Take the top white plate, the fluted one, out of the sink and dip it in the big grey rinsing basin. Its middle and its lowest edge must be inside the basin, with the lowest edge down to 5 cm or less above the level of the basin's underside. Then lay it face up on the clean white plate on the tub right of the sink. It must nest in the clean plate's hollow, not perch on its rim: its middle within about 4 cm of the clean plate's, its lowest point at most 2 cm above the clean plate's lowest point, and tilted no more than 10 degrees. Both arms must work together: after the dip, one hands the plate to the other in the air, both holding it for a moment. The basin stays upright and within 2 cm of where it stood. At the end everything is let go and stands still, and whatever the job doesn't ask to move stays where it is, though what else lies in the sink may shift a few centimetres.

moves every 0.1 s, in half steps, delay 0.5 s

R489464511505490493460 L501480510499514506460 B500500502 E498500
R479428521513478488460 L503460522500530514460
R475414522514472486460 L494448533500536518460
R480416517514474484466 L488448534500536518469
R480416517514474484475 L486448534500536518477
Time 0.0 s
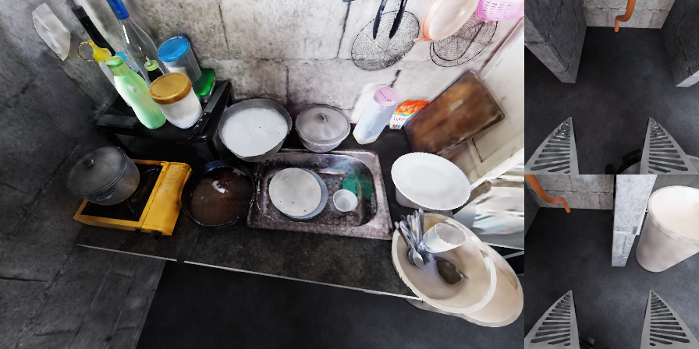C559 R612744199505584555600499493118e584639078 L492751207512585551599494487119e469639093 E500533

R478416517514472484494 L486448534500536518495
R478416519514472484500 L487446536501536520500
R476414519514472484500 L485444538503536520500
R477414521514474484500 L485442540502536518500
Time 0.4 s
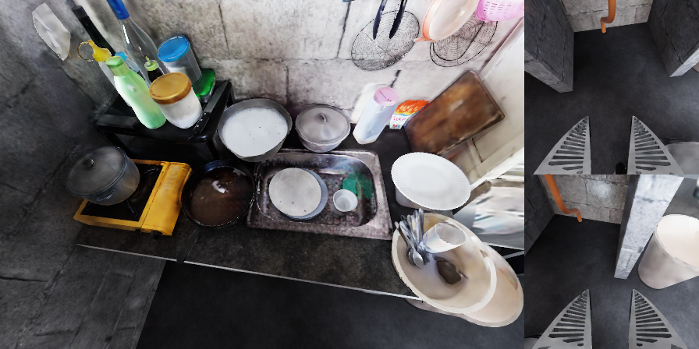C559 R607730204502578562599492506057e588639072 L495744210516587547594501467058e462637099 E500533

R477414521514474484500 L485444540502534518500
R477414521514472484500 L483442543503534520500
R477414521514472484500 L485442542503536520500
R475412523514472484500 L484438546503536520500
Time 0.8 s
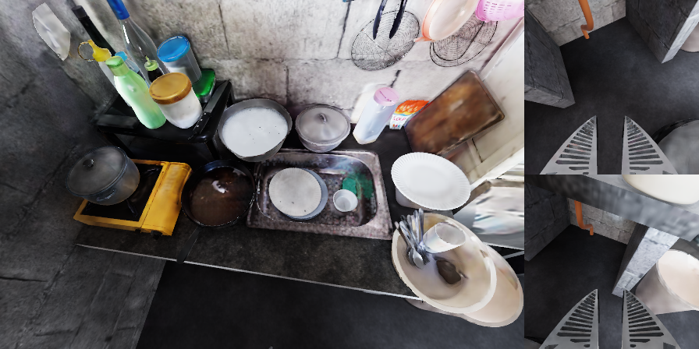C559 R601712209497571570595480523039e597638066 L495735216518589542582511443042e451632112 E500533

R471408528516472484500 L484436548504534518500
R474406530516472484500 L486434550504534518500
R471406528516472484500 L494436547504536518500
R473404528518472484500 L495432553506536515500
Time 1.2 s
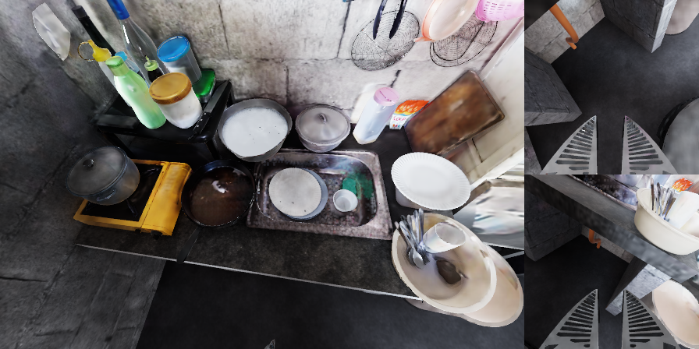C559 R596694214491564576587468538039e608636064 L496725221518591537562518424042e441622127 E500533

R473406528518472484500 L495432553506536515500
R478404531518474484500 L497434551504536516500
R478402531518474484500 L501432550504536516500
R478402531518474484500 L501430550504536516500
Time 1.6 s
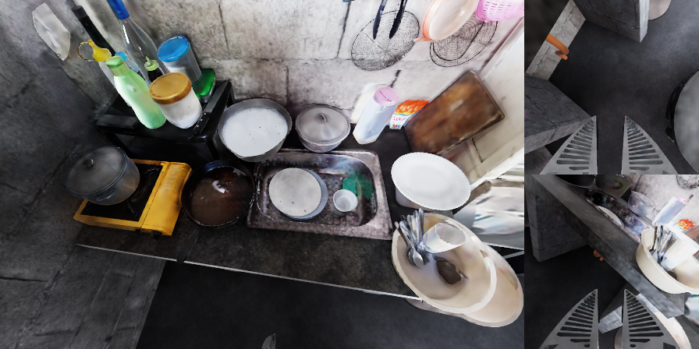C559 R590677218482558579574455550039e620633066 L495716226516594531538524411042e436609141 E500533

R478402529516472484500 L500434546504536516500e500450528
R476402529516472486500 L500434546504536516500e499450526
R473402528518472485500 L503442536502538516500
R473406526516472486500 L502438542502538516500
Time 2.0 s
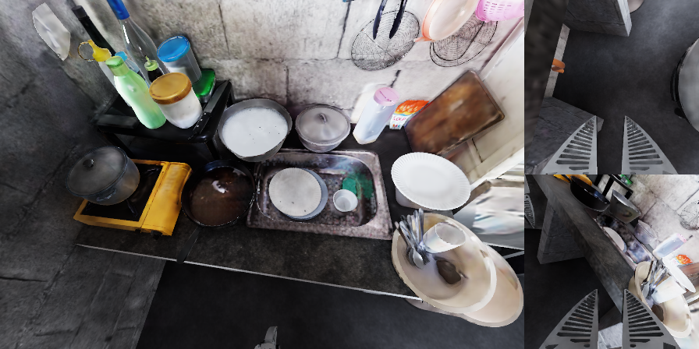C559 R583659223472552581559443557039e631629072 L496706232513595528511526404042e434596151 E500533

R475408527516474484500 L502440542502536516500
R476404529518474484500 L503440540502536516500
R476402529518474485500 L507440535502538514500e507440525
R478402529516474486500 L507442535502538514500e509436525
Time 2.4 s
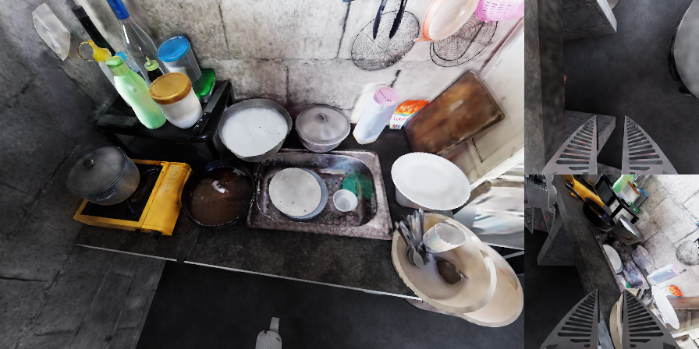C559 R578640228462546580541431559039e640624080 L497695239509596525483526405042e434586157 E500533

R478402529516474486500 L504430546504536516500
R476400529518472484500 L503434540502538516500
R473404526518472484500 L509440535502538516500
R475400527518474485500 L506442533502538516500e521444521
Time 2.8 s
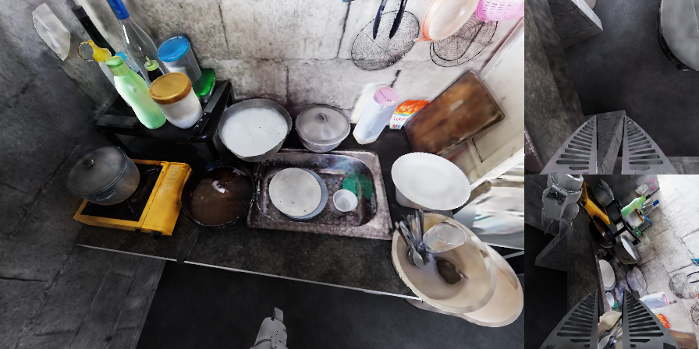C559 R571623232452542577522421558039e646618089 L498685245504597522457522413042e435577162 E500533

R473400528516474486500 L506444533500538516500e525436523
R484432518511484492500 L508450531503522508500
R495462509506494499500 L508474517502508502500
R498494500 L504496499
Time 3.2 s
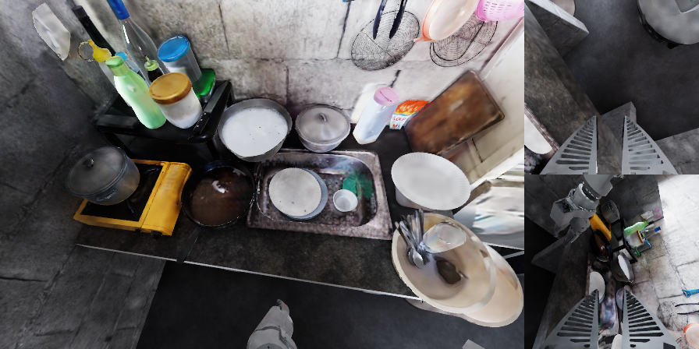C559 R566606236442540571503414551039e650612102 L499674251499598522434516427042e437567166 E500533

L504498497
L504500497
R496500499 L504500497
L504500497
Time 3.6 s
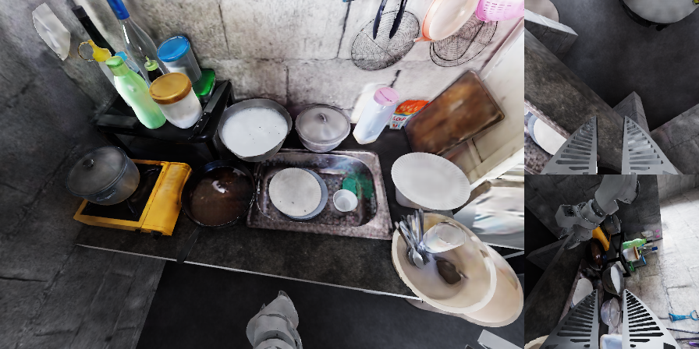C559 R562591240435539566490410543039e651606114 L500666256495597523420510441042e441559169 E500533

hold
hold
B505501500
B510502500
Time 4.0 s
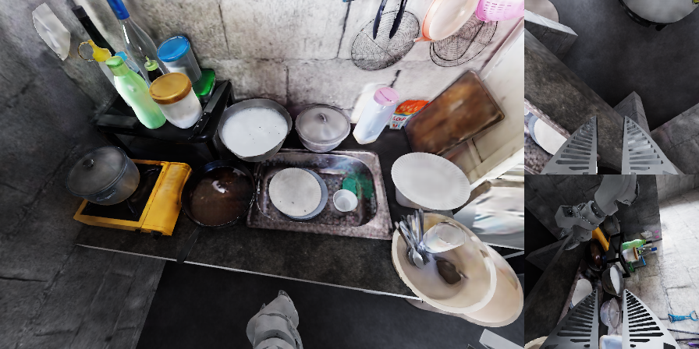C559 R562591240435539566491410543039e651606114 L500666256495597523420510441042e441559169 E500533

B514503500
B518503501
B521504501
B521504500
B522504500
B522505500
B522505500
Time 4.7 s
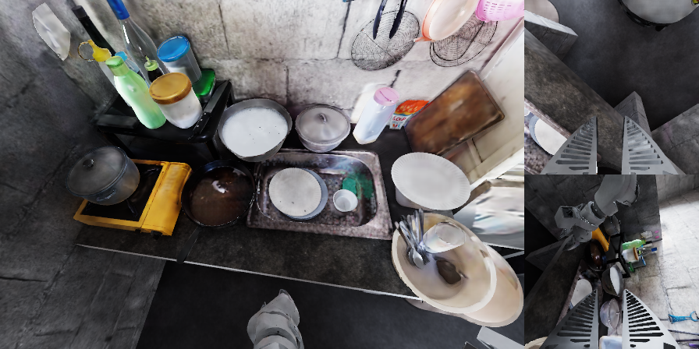C559 R562591241435539565490410543039e651606116 L500666257495597523419510442042e441559171 E500533

B522505500
B522505500
B522504500
B522504500
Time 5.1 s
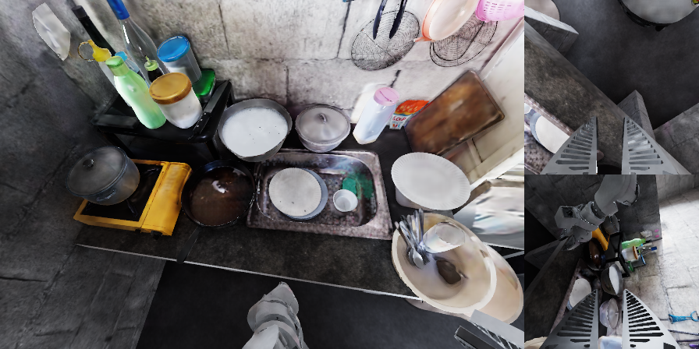C559 R562591246435539565490410543039e651606120 L500666261495597523419510442042e441559175 E500533

B522504500
B522504500
B522505500
B522505500
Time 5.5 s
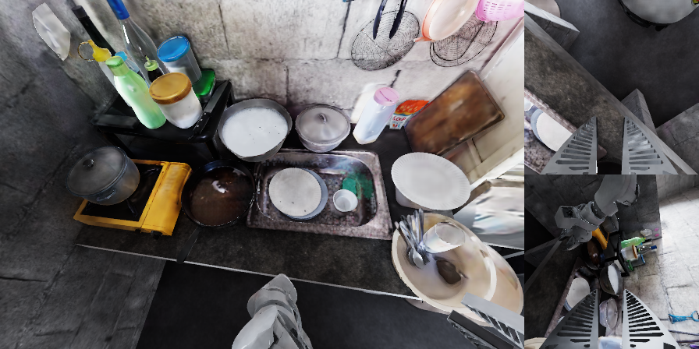C559 R561591251435539565490410543039e650606125 L500666266495597523419510442042e441559180 E500533

B522505500
B522505500
B522505500
B522504500
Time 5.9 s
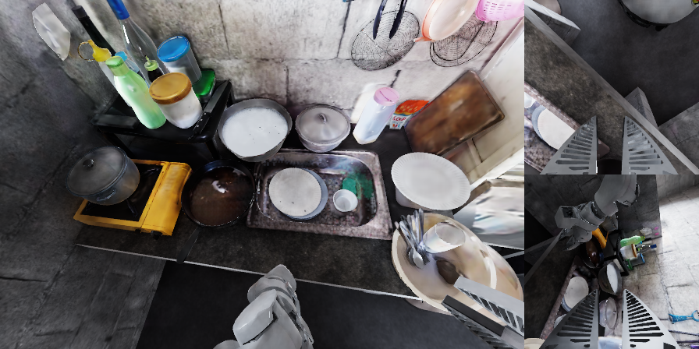C559 R561591256435539565490410543039e650606130 L500666271495597523419510442042e440559185 E500533

B522504500
B522504500
B522505500
B522505500
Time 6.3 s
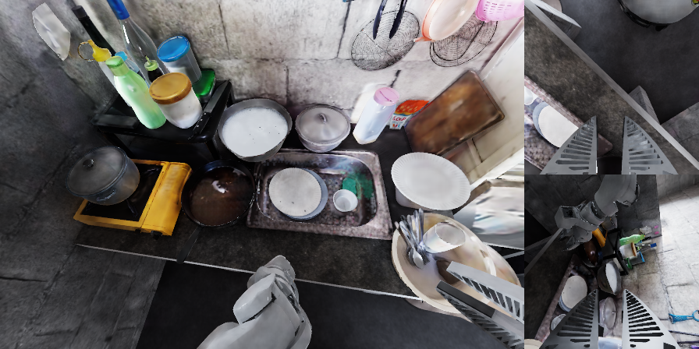C559 R561591261435539565490410543039e650606135 L500666276495597523419510442042e440559190 E500533

B522505500
B522505500
B522504500
B522504500
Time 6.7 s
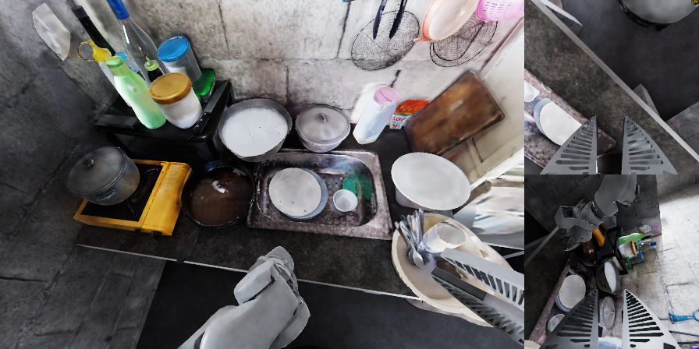C559 R561591265435539565490410543039e650606140 L499666281495597523419510442042e440559195 E500533

B522504500
B522505500
B522505501
B522505500
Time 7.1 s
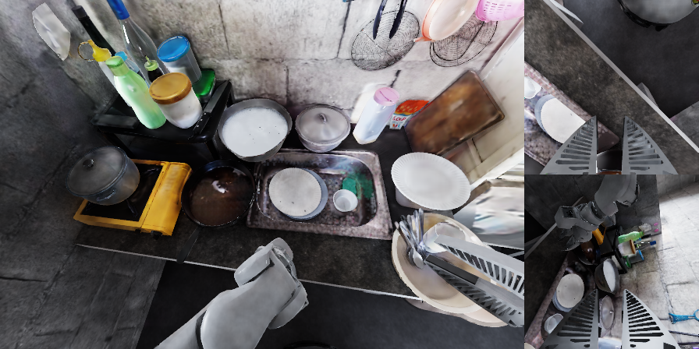C559 R561591270435539565490410543039e650606145 L499666286495597523419510442042e440559200 E500533

B522505500
B522504500
B521504500
B521504500
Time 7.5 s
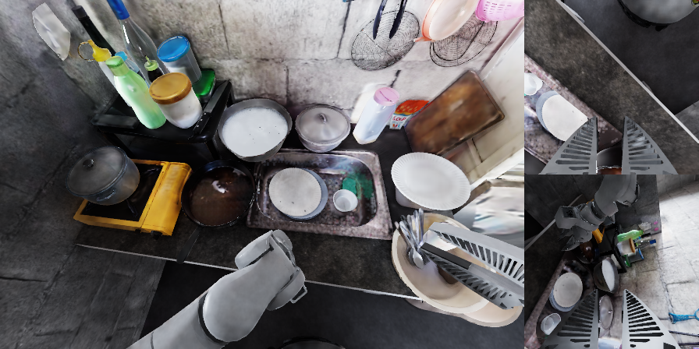C559 R560591275435539565490410543039e649606150 L499666291495597523419510442042e440559204 E500533

B521505500
B522505500
B522505500
B522505500
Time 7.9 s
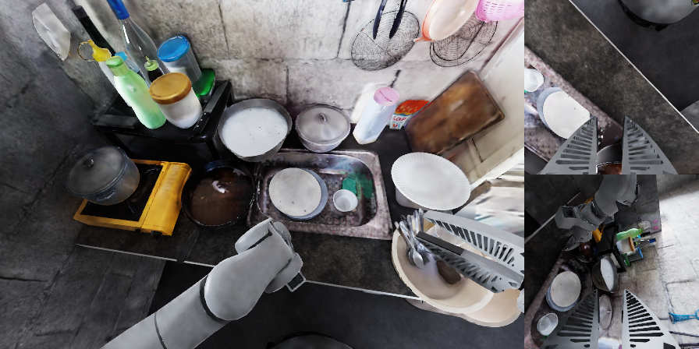C559 R560591280435539565490410543039e649606155 L499666296495597523419510442042e439559209 E500533

B522504500
B522504500
B522504500
B522505500
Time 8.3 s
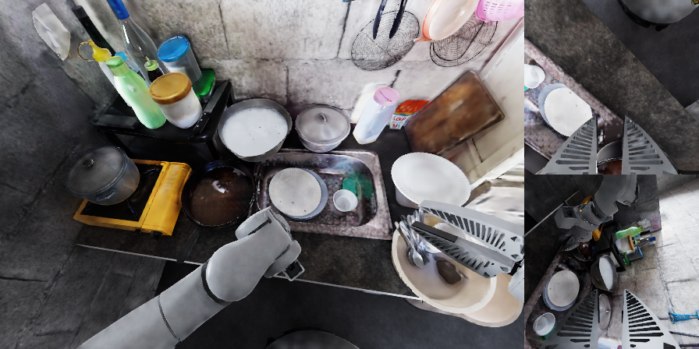C559 R560591285435539565490410543039e649606159 L499666300495597523419510442042e439559214 E500533

B522505500
B522505500
B522505500
B522505500
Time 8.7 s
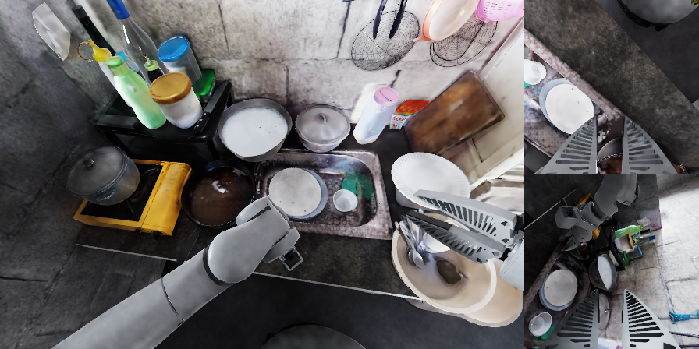C559 R560591290435539565490410543039e649606164 L498666305495597523419510442042e439559219 E500533

B522504500
B522504500
B522504500
B522505500
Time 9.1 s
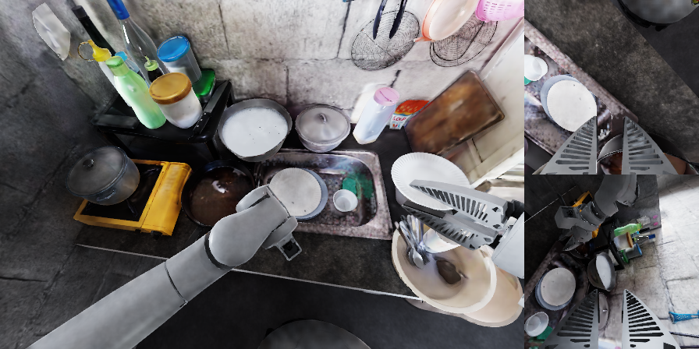C559 R560591295435539565490410543039e649606169 L498666310495597523419510442042e439559224 E500533

B522505500
B522505500
B522505500
B522504500
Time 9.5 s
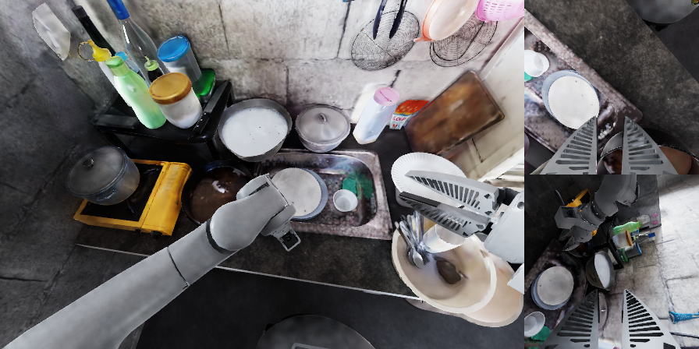C559 R559591300435539565490410543039e648606174 L498666315495597523419510442042e439559229 E500533

B522504500
B522504500
B522505500
B522505500
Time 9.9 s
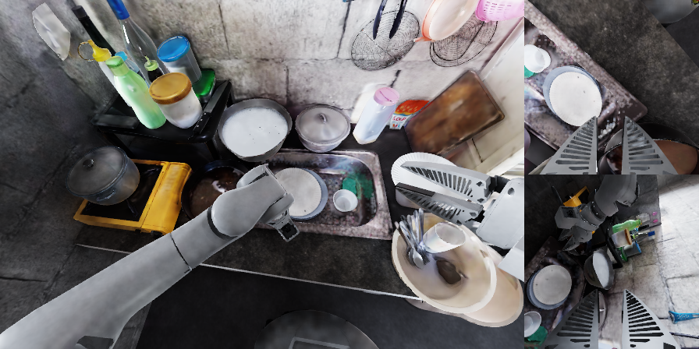C559 R559591304435539565490410543039e648606179 L498666320495597523419510442042e438559234 E500533

B522505500
B522505500
B522504500
B522504500
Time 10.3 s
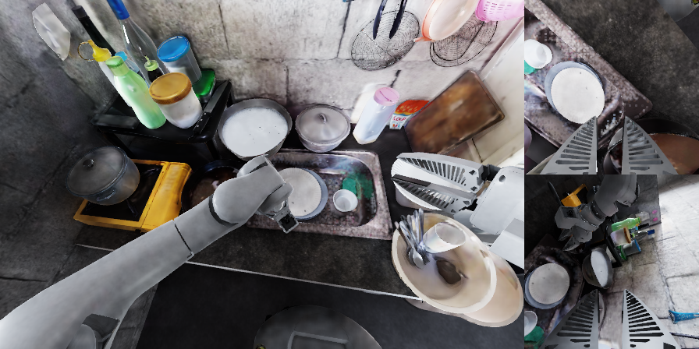C559 R559591309435539565490410543039e648606184 L498666325495597523419510442042e438559239 E500533

B522504500
B522505500
B517504500
B512503500
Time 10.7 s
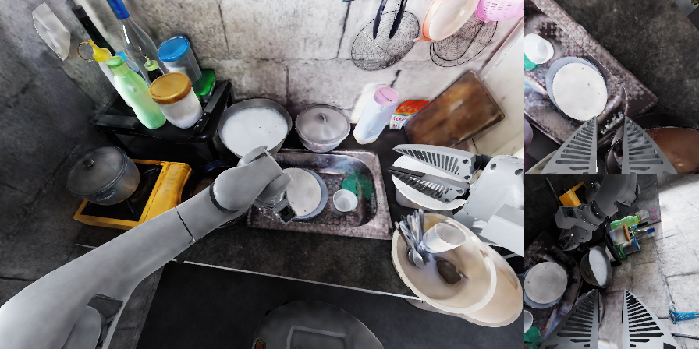C559 R559591314435539565490410543039e648606189 L497666330495597523419510442042e438559243 E500533

B507502500
hold
hold
hold
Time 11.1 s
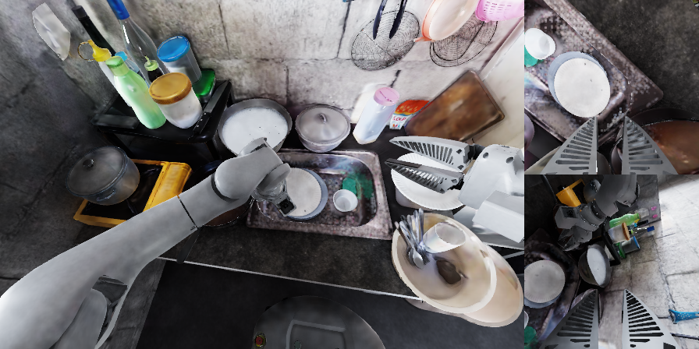C559 R559591319435539565490410543039e648606193 L497666335495597523419510442042e438559248 E500533

hold
L506510501e502502502
L521538503500502498500e518504512
L534572510500504498500e535504524
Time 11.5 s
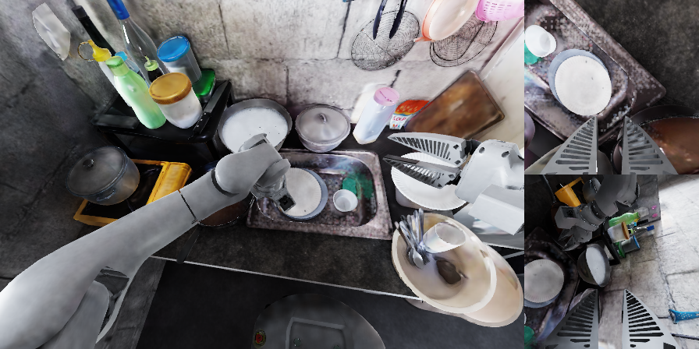C559 R558591321435539565490410543039e648606195 L497666336495597523419510442042e438559250 E500533

L537592519502506498500e555504531
L532596530506506499500e565502534
L515590540510506503500e571502533
L501574552515508506500e570500529
L487552558515508508500e563498522
L485528556515506506500e550498516
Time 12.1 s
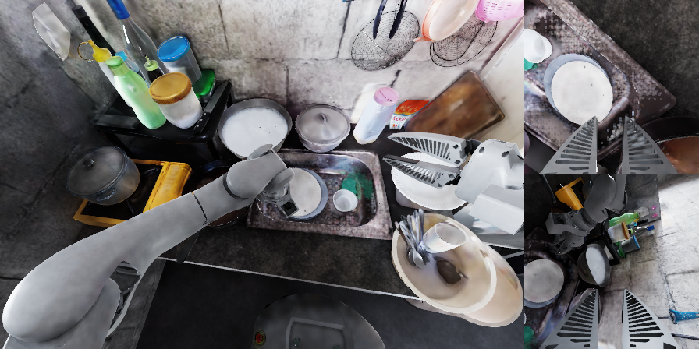C559 R558591321435539565490410543039e648606195 L501678336497598522418510444042e443560253 E500533

L490510544513504504500e532498510
L497498525506502501500e515498504
L501496510
L501498504
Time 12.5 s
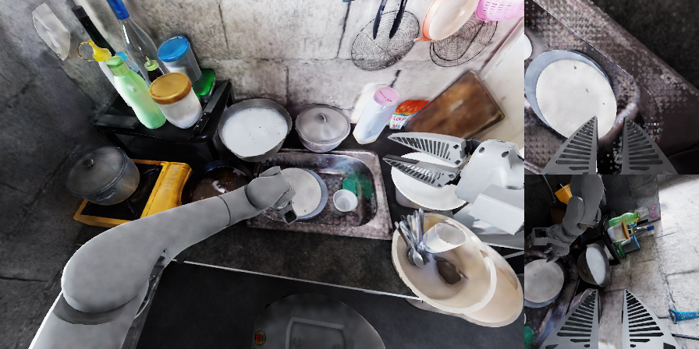C559 R558591321435539565490410543039e648606195 L502697343495596528414510450042e455561259 E500533

hold
hold
L499512506
L499522510
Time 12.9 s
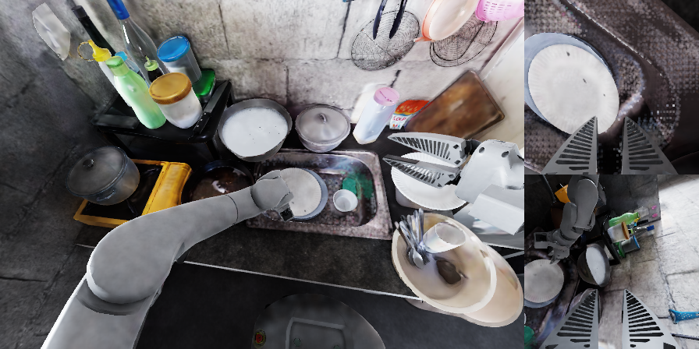C559 R558591321435539565490410543039e648606195 L501700349493594534413511453042e461560261 E500533

L500522502
L502522502
L501522506
L501524504
L502522502
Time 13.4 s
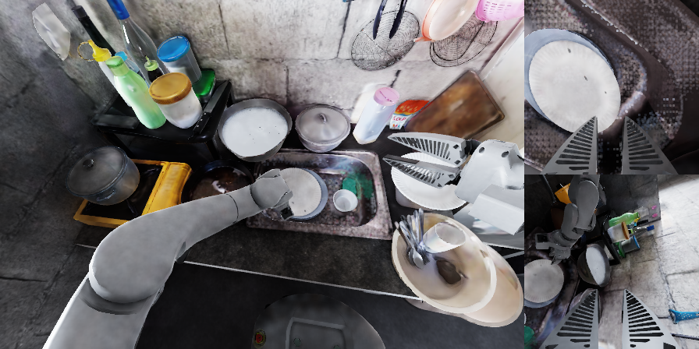C559 R558591321435539565490410543039e648606195 L500700351494594534413511453042e462561261 E500533

L502520502
L500520502
L500518502
L502518500
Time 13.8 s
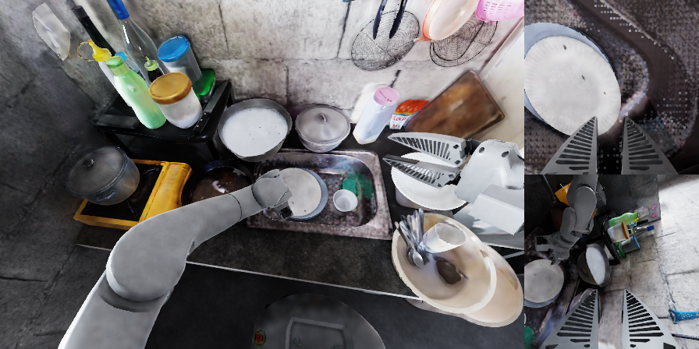C559 R558591321435539565490410543039e648606195 L500704352493594534413511453042e465564262 E500533

L502516500
L502516500
L502514500
L502514500
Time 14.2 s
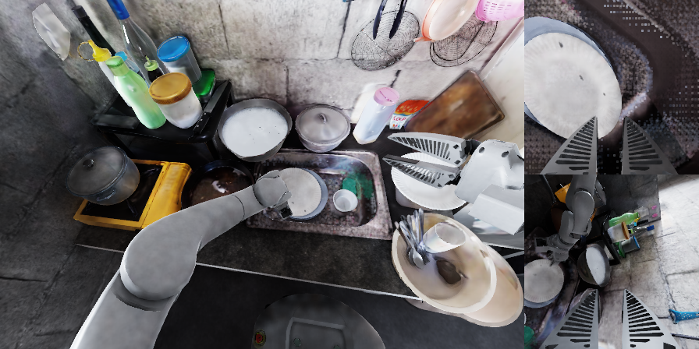C559 R558591321435539565490410543039e648606195 L500707354493594534413511453042e467566262 E500533

L502512500
L502510498
L502510498
L502510498
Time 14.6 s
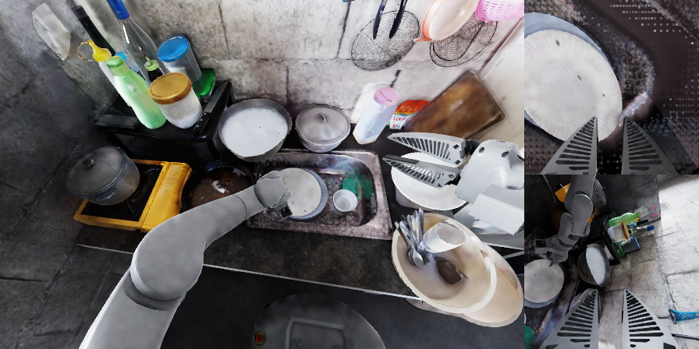C559 R558591321435539565490410543039e648606195 L500709355493594534413511453042e469568262 E500533

L502510498
L502510498
L502510498
L502510498
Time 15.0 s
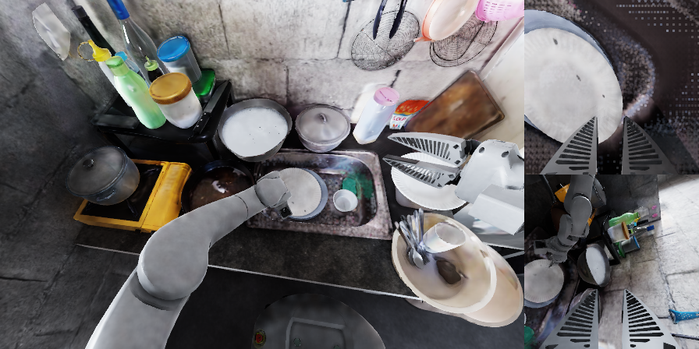C559 R558591321435539565490410543039e648606195 L500710355493594534413511453042e470569262 E500533

L502510498
L502508498
L502508498
L502510500
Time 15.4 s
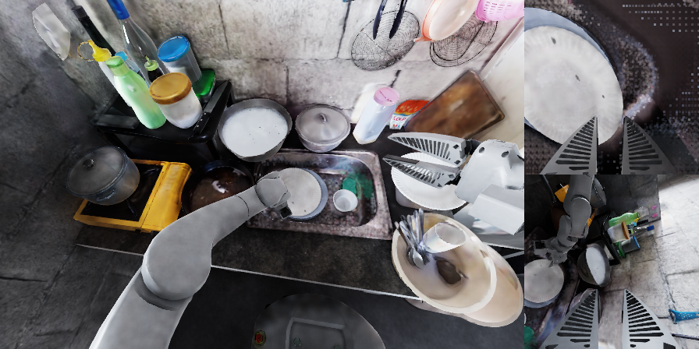C559 R558591321435539565490410543039e648606195 L500711356493594534413511453042e471570262 E500533

L502510498
L502510498
L502508498
L501506496
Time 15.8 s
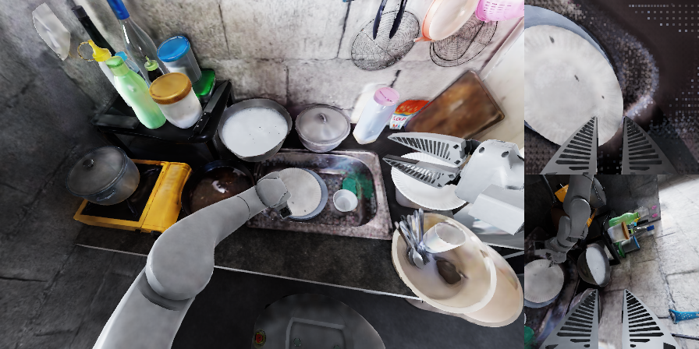C559 R558591321435539565490410543039e648606195 L500712356493594534413511453042e472571262 E500533

L501504496
L501504496
L500504498
L500504498
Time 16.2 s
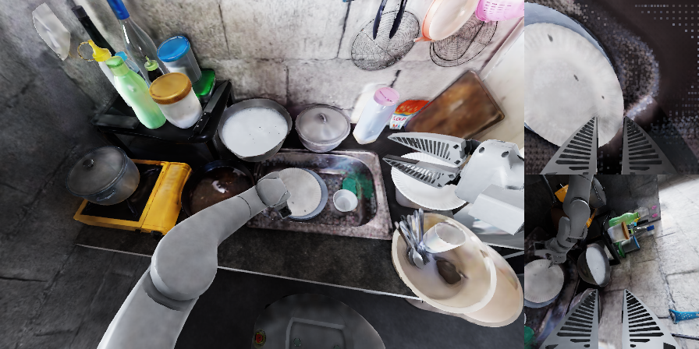C559 R558591321435539565490410543039e648606195 L500713356493594534413511453042e473572262 E500533

hold
hold
hold
L500500500500500500460
L500500500500500500460
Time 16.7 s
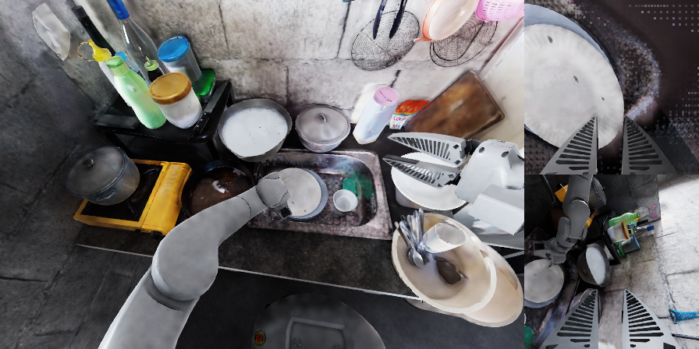C559 R558591321435539565490410543039e648606195 L500713356494594534413511453042e473572262 E500533

L498502498500500502465
L498502498500500502465
L498502498500500502465
hold
hold
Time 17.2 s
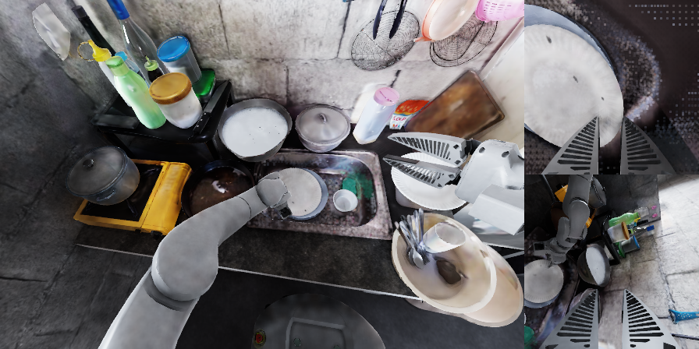C559 R558591321435539565490410543039e648606195 L500713356494594534413511453037e473572262 E500533

L500456500501500494490
L502410500504500487490
L511390494501500478471
L524396481496502470482
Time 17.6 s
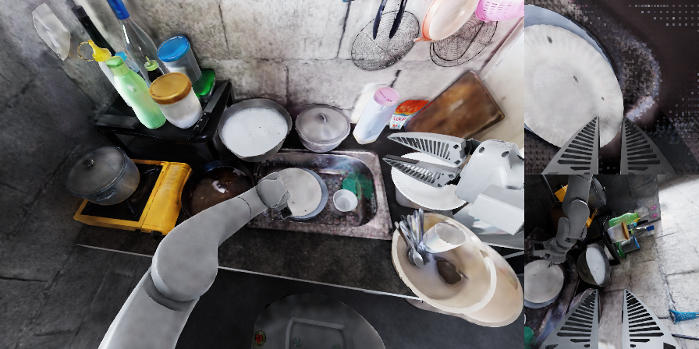C559 R558591321435539565490410543039e647606195 L500713356494594534413511453037e472572262 E500533

L532416468490506467489
L535432461488508467491
L535440459488510467492
L533442457489510465494
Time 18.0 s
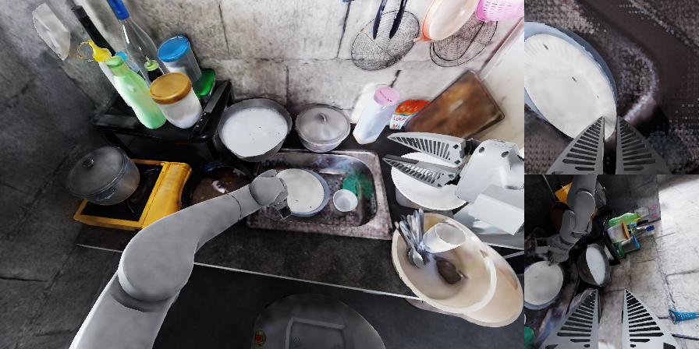C559 R558591321435539565490410543039e647606195 L503704354501594534413517454016e464565261 E500533

L525434458493510465495
L517428457495510464500
L505410463503508463496
L494398469509506464497
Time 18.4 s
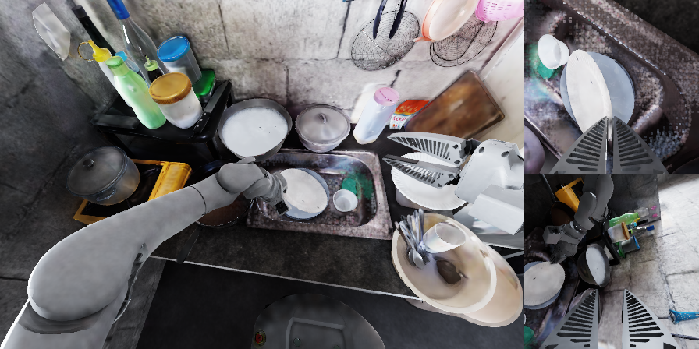C559 R558591321435539565490410543039e647606195 L512689346524594526417533456007e450556257 E500533

L475388481514500470497
L466386490516496472497
L459386509517490478497
L452392520514484482497
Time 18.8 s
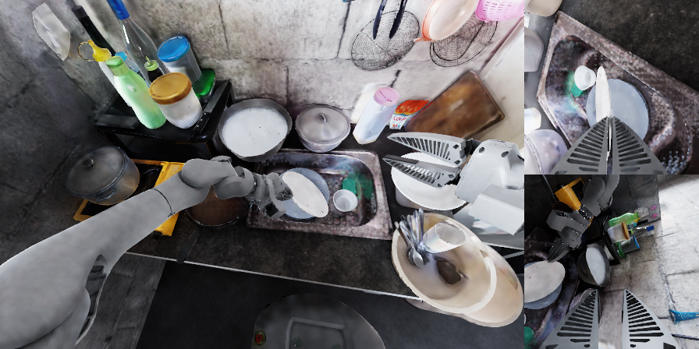C559 R558591321435539565490410543039e647606195 L519675336549585519424552460004e439553250 E500533

L449396541509478489497
L443400556505472491497
L443408570501468496497
L444418578498466498497
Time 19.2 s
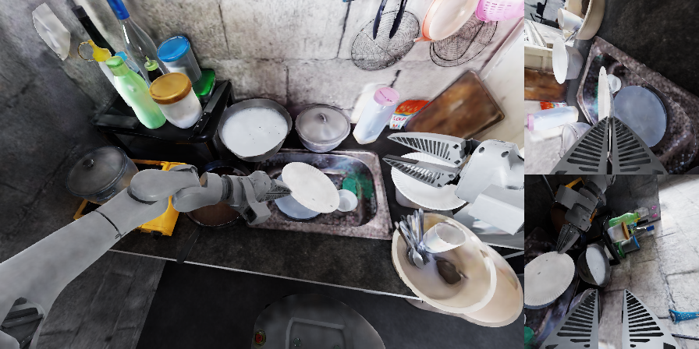C559 R558591321435539565490410543039e647606195 L516653332566571526438570466004e424550237 E500533

L444422584498466498497
L445426586498466498497
L467454555500480500497
L489480524502494500497e505484505
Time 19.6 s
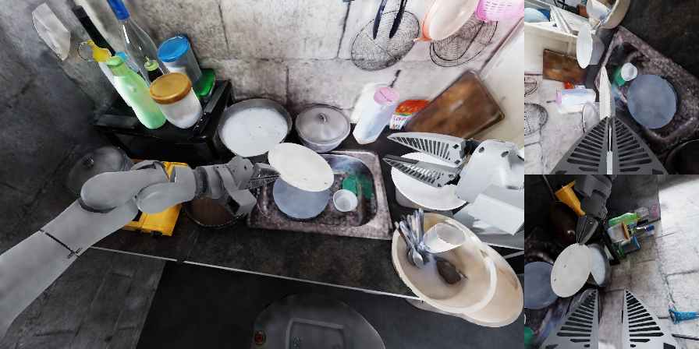C559 R558591321435539565490410543039e647606195 L507633339566565538449576460004e417547227 E500533

L497496506
L499478510
L501486506
L500494502
